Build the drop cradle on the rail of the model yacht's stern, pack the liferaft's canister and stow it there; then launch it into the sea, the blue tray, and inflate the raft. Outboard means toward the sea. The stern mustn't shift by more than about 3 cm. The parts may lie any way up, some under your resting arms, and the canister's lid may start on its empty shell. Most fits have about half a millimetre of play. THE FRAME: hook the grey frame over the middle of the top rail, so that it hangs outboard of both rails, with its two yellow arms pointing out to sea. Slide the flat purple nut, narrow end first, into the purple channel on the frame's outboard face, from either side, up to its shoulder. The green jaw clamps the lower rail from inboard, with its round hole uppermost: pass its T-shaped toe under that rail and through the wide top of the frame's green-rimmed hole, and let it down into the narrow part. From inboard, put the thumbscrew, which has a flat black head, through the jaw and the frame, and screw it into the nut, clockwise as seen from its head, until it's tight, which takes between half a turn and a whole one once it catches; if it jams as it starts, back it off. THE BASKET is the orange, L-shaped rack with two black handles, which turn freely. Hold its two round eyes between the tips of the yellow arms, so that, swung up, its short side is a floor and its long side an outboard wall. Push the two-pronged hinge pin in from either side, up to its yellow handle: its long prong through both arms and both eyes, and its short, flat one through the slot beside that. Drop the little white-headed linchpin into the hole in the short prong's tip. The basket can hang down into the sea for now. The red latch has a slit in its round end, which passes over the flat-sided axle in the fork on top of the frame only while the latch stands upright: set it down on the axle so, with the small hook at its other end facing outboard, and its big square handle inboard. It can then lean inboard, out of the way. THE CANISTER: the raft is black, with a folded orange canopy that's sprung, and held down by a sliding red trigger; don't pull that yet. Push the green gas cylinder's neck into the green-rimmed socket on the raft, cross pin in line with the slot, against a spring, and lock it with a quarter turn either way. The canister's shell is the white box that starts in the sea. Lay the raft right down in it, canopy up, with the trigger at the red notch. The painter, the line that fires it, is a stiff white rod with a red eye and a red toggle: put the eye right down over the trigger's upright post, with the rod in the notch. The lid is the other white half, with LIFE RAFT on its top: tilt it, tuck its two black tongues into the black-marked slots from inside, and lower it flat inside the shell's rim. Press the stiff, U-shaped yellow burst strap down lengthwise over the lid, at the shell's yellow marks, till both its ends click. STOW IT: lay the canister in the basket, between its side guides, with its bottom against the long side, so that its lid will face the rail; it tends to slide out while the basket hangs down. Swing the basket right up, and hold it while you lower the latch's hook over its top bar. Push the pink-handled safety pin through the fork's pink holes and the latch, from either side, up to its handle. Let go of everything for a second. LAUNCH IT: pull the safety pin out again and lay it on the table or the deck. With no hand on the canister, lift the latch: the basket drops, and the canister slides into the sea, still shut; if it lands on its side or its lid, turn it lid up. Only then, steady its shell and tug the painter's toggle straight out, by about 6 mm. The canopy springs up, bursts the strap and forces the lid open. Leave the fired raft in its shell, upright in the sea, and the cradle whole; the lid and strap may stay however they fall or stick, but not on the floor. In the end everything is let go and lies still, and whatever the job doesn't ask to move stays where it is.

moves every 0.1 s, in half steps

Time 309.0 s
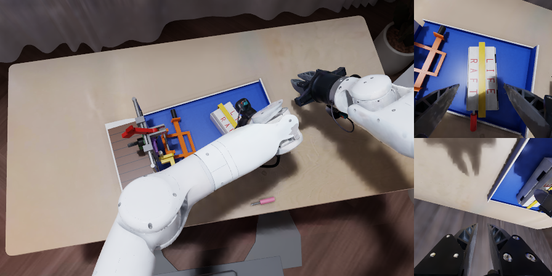C572 R558708360463570561418505444019e608615262 L524734331478592532583500556085e476656264

hold
hold
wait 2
L495514503
L493524505
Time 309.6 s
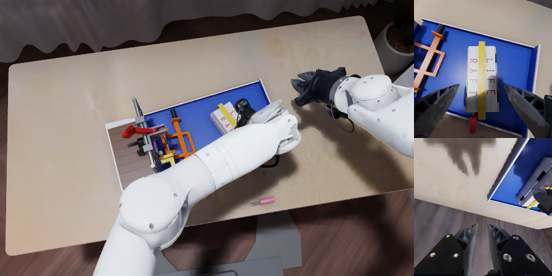C572 R558708360463570561418505444019e608615262 L523736332479592532583500556085e476657264

L491524505498498500500
L495518505
L495514505
L495514503
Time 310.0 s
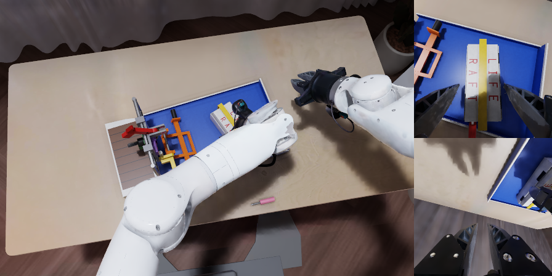C572 R558708360463570561418505444019e608615262 L522740332479593531582500557085e478658263

L495514505
L497512504
L495510503
L497508504
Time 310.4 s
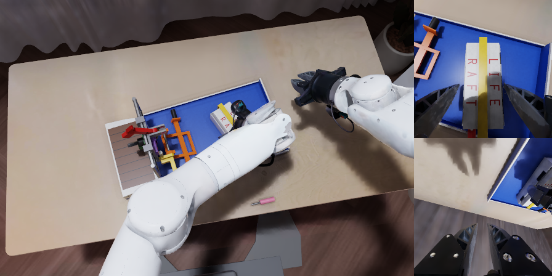C572 R558708360463570561418505444019e608615262 L522742333479593531582500557085e479659263

L498504502500500500460
L500500500500500500460
L498500500500500500460
L498500500500500500460
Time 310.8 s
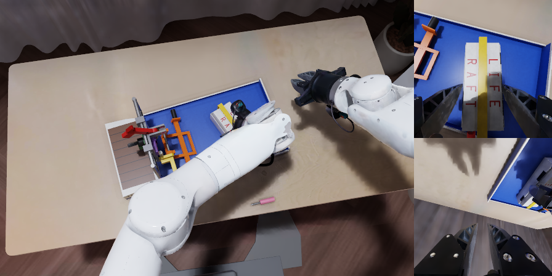C572 R558708360463570561418505444019e608615262 L522742333479593531583500557072e479659263

L498500500500500500460
hold
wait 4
L500488500
L500476500
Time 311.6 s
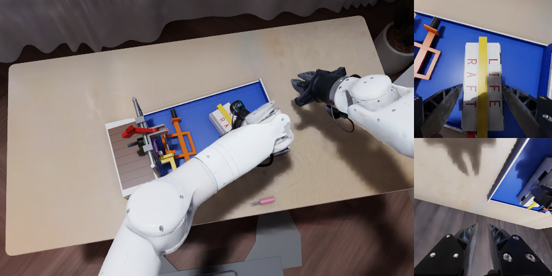C572 R558708360463570561418505444019e608615262 L521741333478593530582501557072e478659263

L503464505
L505460507
L505474505
L506488503
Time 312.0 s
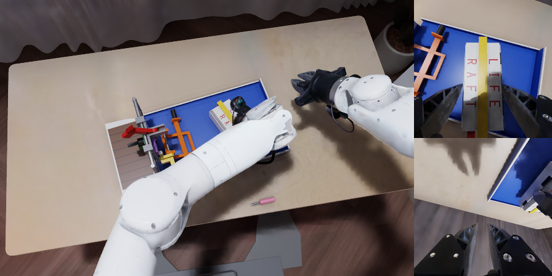C572 R558708360463570561418505444019e608615262 L521737333478593530582501557072e476657264

L504494503
L504494503
L504496503
L504496503
L504496503
L502496502
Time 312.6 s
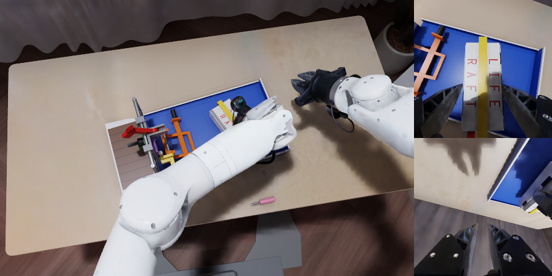C572 R558708360463570561418505444019e608615262 L521736333478593531582500557072e476657264

hold
hold
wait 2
L482494495502506500490
L463490489504510499490
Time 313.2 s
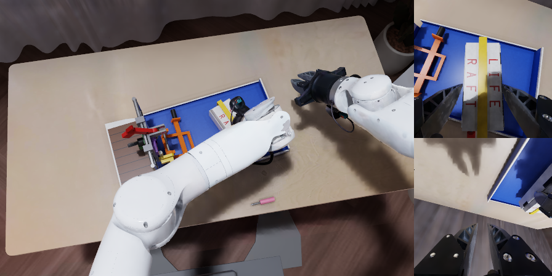C572 R558708360463570561418505444019e608615262 L519735333480593532584499555072e471657265

L448486484504512499490
L448484480504516499490
L446482480504516499490
L446484480502516498490e413476500
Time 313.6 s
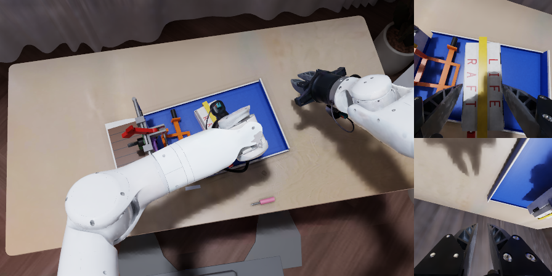C572 R558708360463570561418505444019e608615262 L509733330484592536588497548072e454656266

L448484480502516498490e418470494
L444482482502516498490
L445484478501514496490
L445484478499514496490
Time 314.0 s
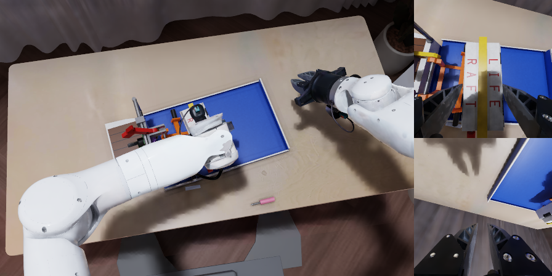C572 R558708360463570561418505444019e608615262 L496729326490592538593494537072e435651263

L446484480499514496490
L446482482499512496490
L469490488498508498490
L493496495
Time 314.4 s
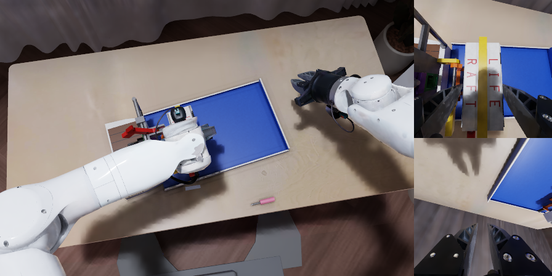C572 R558708360463570561418505444019e608615262 L487727323494592538595493532072e425649258

L504498499
hold
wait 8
R484508484495500503500
R468516469493500509500
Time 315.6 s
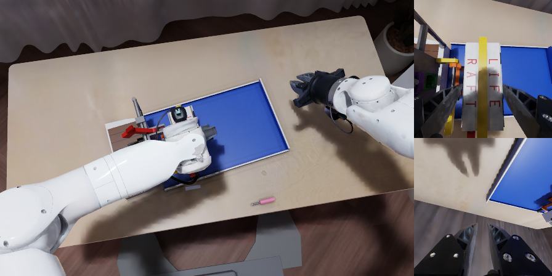C572 R558708359463571560417504444019e608615262 L487726323495593538595493531072e425649258

R454522457490500513500 Le501484504
R452526455488500512500 Le503482507
R448526452486500512500
R448524452486502512500
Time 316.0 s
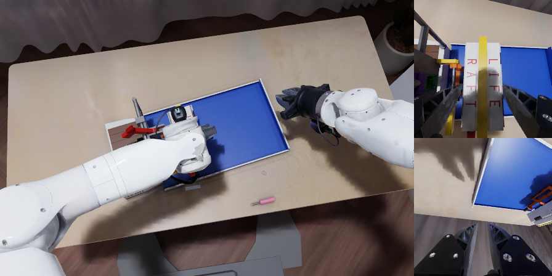C572 R549713351457572555417493444019e608616263 L487726323495592538595492531072e425647259

R447524450486502512500
R447526450488502512500
R448526452488502510500
R449526450486500510500
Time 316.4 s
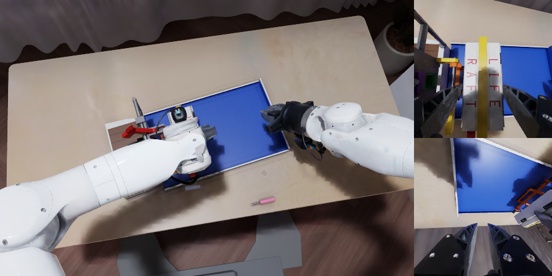C572 R537718340452573549417480447019e608619264 L487727323495593538595493531072e425646259

R446524452486500512507e501522504
R447524450486502512507e501524506 Le503486505
R449526450484504510500 Le503484505
R449524450484504510500
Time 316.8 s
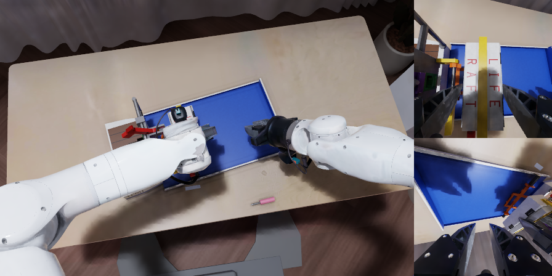C572 R527723331447574542418469452026e607622265 L487726323495592538595493531072e425645260

R447524450486502510500
R447526450486502510500
R447526450484502510500
R447524450484502510500
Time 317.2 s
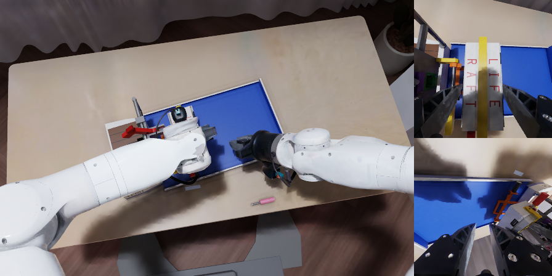C572 R517728322443574536420459457026e604626268 L487727323495593538595493531072e425645260

R449524450485504508500
R447524450485504508500
R447524450485502508500e486534512
R447524448485502508500e486536510
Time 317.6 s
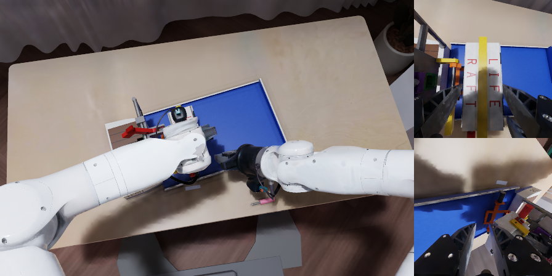C572 R507732312440574530421450464026e600631271 L487726323495593538595493531072e425644260

R452522453485504508500
R457520459487504506500 Le503488505
R466516467489502505500 Le503488505
R481508479493500503500
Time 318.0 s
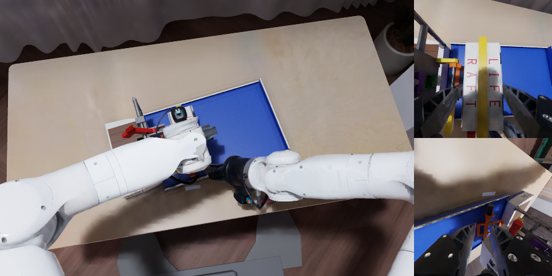C572 R500736305438574526422445470026e597635274 L488726323495592538595492531072e425643260

R484506486496500501500
R482506485496502501500
R482508483495502503500
R486506484
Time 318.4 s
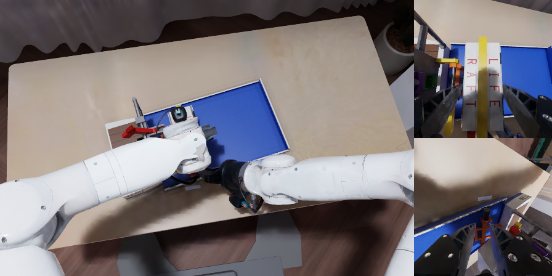C572 R497737303437574525423443472026e596637274 L487726323495592538595493531072e425643260

R488504486496500501500
R486504488496500501500
R488504488496502501500
R489506490
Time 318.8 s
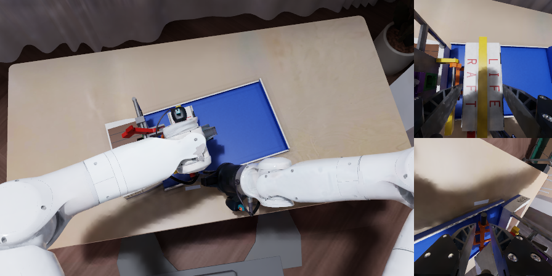C572 R495738301437574523423442474026e595638275 L487726323495593538595493531072e425643260

R493502493
R495500495
R498500498
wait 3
R492510501
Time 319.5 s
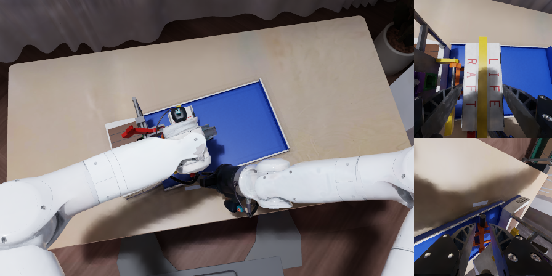C572 R494739300437574523423442474026e594639275 L487726323495593538595493531072e425643260

R485518504
R483518506
R487512504498500502500
R489510505
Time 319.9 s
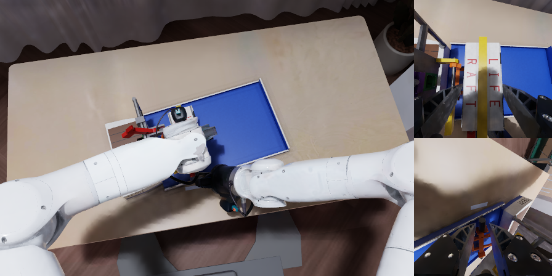C572 R491742301436574522423441475026e591641277 L487726323495593538595493531072e425643260

R491512505
R491512505
R491510505
R493508503
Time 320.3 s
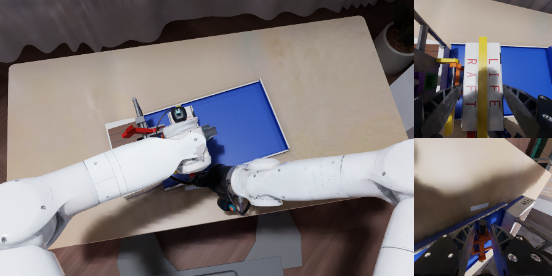C572 R490744301436574522423441475026e589643277 L487726323495593538595493531072e425643260

R493506503
R497502504500500500474
R500500502500500500474
R500500502500500500487
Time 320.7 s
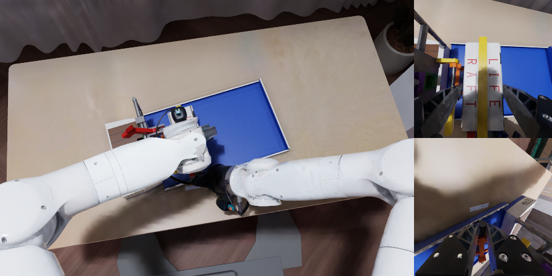C572 R489745302436574522423441475014e588643278 L487726323495593538595493531072e425643260

R500500502500500500487
R500500502502500500487
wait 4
R506496501
R510490503498500502490
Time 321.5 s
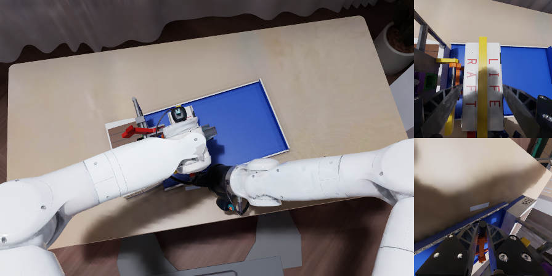C572 R490744302436573522423441475014e589643277 L487726323495593538595493531072e425643260

R514488504497500504490
R513488506499500504490
R514488504499500504490
R512486504
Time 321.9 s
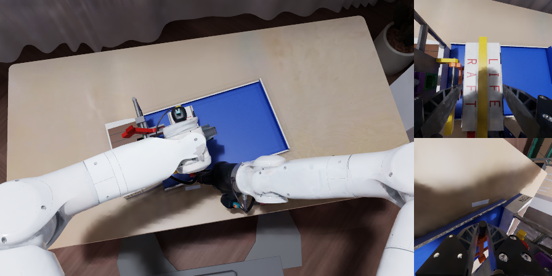C572 R492742303434572521425439475014e592642276 L487726323495593538595493531072e425643260

R512484504499500504490
R510484503499500504490
R510486503497500504490
R510484503497500504490
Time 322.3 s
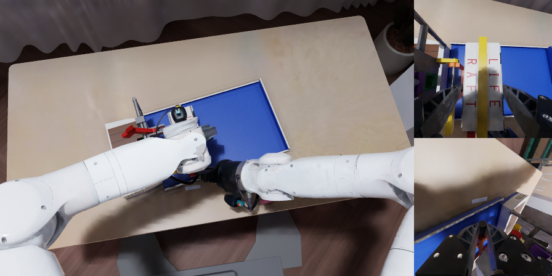C572 R493739303432571521427437476014e594640275 L487726323495593538595493531072e425643260

R506490503
R502496500
hold
hold
L498504500500498502490
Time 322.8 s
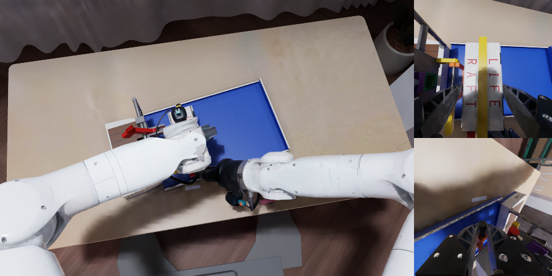C572 R494738303432570520427436476014e595640275 L488726323495592538595493531072e426643260

L494508499501498504490
L494512497
L496512497
L498510498
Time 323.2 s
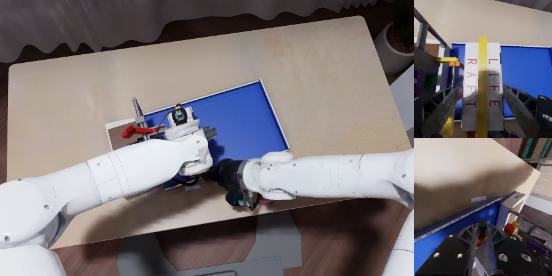C572 R494738303432570520427436476014e595640274 L487728322493592538595494531072e426643260

L498508500
L498510500
L498510498
L498512498
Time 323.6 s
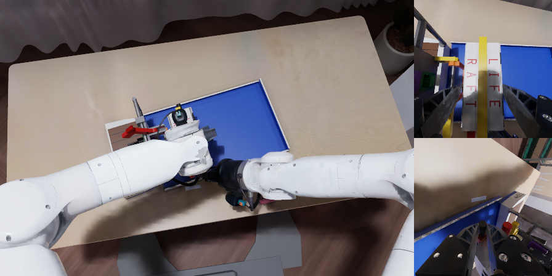C572 R494738303432570520427436476014e595640274 L487729323493592538595494531072e426644260

L498514500
L498512500
L498510500
L500508498
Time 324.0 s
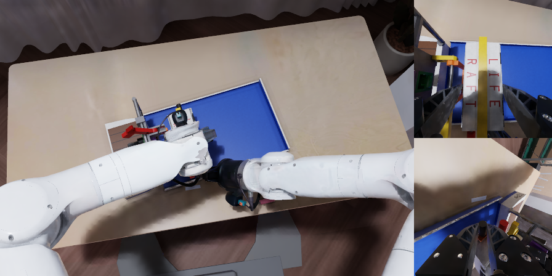C572 R494738303432570520427436476014e595640274 L487731323493592538595494531072e427645260

L498506498
hold
hold
hold
L498502500498500500514
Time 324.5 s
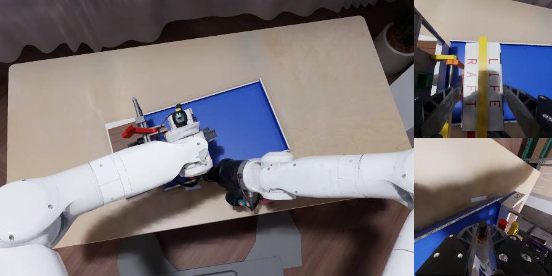C572 R494738303432570520427436476014e595640274 L487731322493592538595494531072e427645260

L500502500498500500507
L500500500500500500505
hold
hold
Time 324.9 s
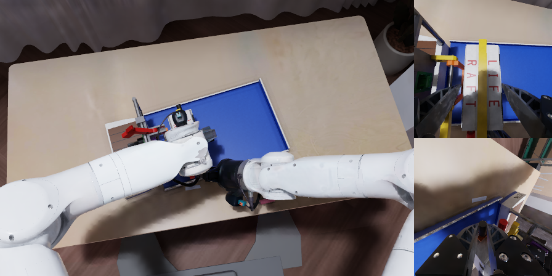C572 R494738303432570520427436476014e595640274 L487731323493592538595494531079e427645260

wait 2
L498482500
L496462501
L497446508
L497446506
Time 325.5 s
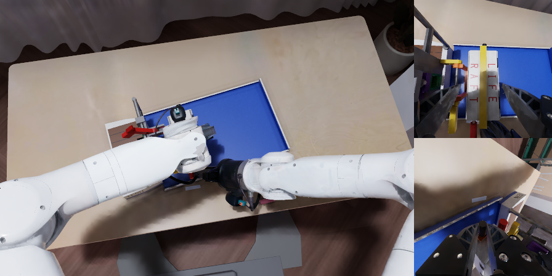C572 R494738303432570520427436476014e595640274 L486726323493592538595494531079e425642260

L499466504
L499486504
hold
hold
L511480492
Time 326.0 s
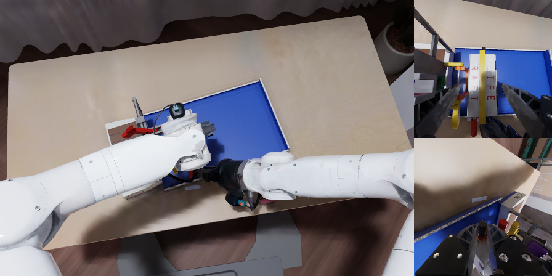C572 R494738303432570520427436476014e595640274 L486721323493592538595494531079e425640260

L525464483
L542436492507508497500
L546420501509514495500
L527420520515520494500
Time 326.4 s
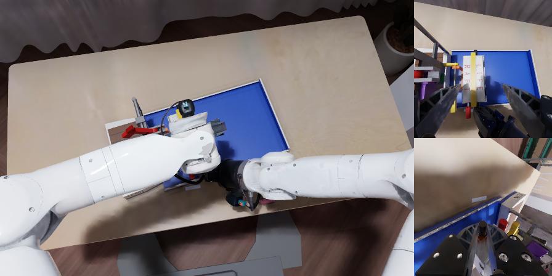C572 R494738303432570520427436476014e595640274 L493709322498591542597491525079e424636260

L509430534519526493500
L483448536520530491500
L471460534522530491500
L458470528521528493500
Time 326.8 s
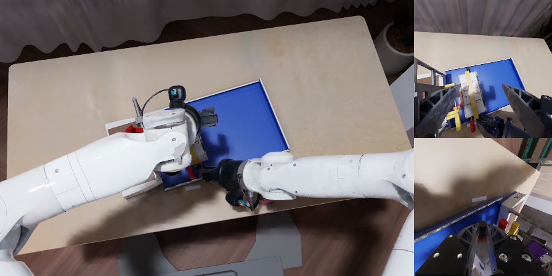C572 R494738303432570520427436476014e595640274 L491699328512584553599484504079e416632255

L460472523519530493500
L455472518519530493460
L456472514520530491460
L453474503518530490460
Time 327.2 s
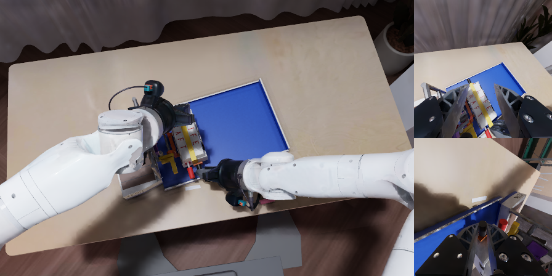C572 R494738303432570520427436476014e595640274 L483693333530574560595479479046e404632243

L450474495519530493478
L449476487519528493491
L450478481517528492500
L451480479517530492500
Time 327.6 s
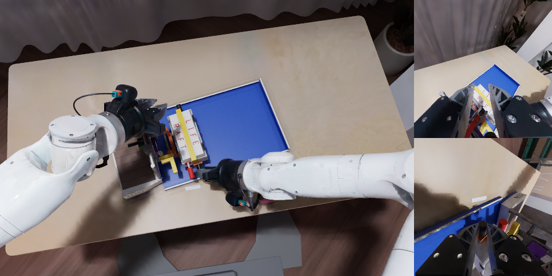C572 R494738303432570520427436476014e595640274 L472687330550562560585478451025e395632228

L449482478520530491500
L446484480514528490500e483512453
L444490480507530491500
L443488490502530488500
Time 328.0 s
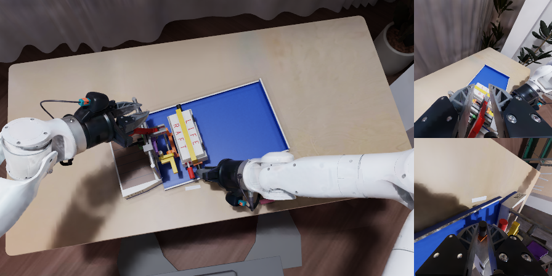C572 R494738303432570520427436476014e595640274 L463683324569552550568477431025e392634220

L440492495498530488500
L442498496504530486500
L445500492510530485500
L448514482516526488500
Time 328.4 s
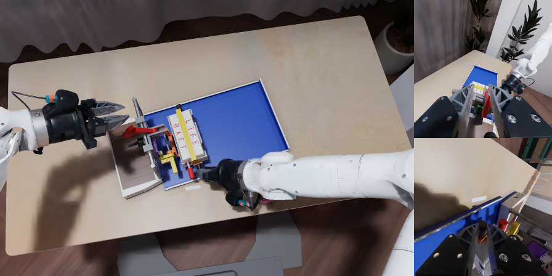C572 R494738303432570520427436476014e595640274 L453681322584542535547475415025e393635223

L453518477522522489500
L472530470525518492500
L488538472523512495500
L496532475517510496500
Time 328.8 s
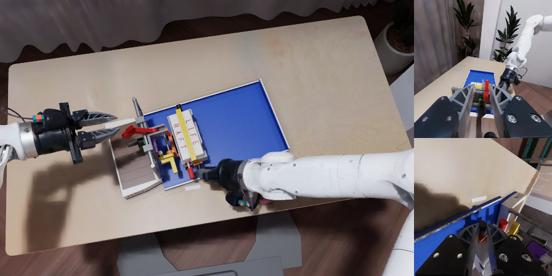C572 R494738303432570520427436476014e595640274 L449686316590531530535489407025e393639223

L492528485512506498500
L493526491510504499500
L497524492508502501500
L497520492506502501500e501516494
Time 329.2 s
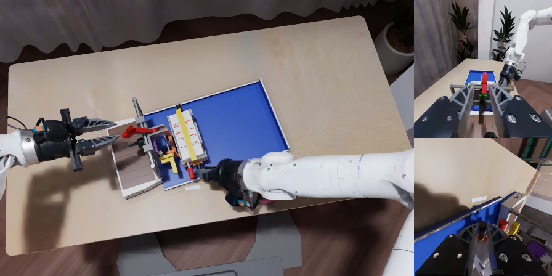C572 R494738303432570520427436476014e595640274 L448690314591528530532496405025e394641223

L497518493506502499500e501516496
L497514495506502499500
L497514495506502499500
L497514493
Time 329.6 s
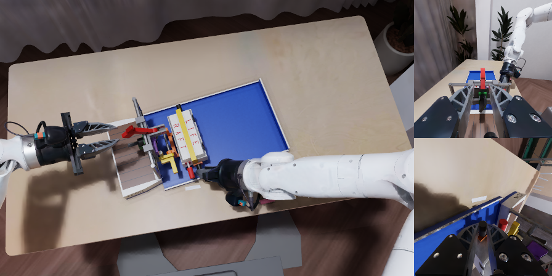C572 R494738303432570520427436476014e595640274 L447693313592526530531500405025e394643222

L499510496
L500504498
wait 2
R504494501
R506488501499500504490
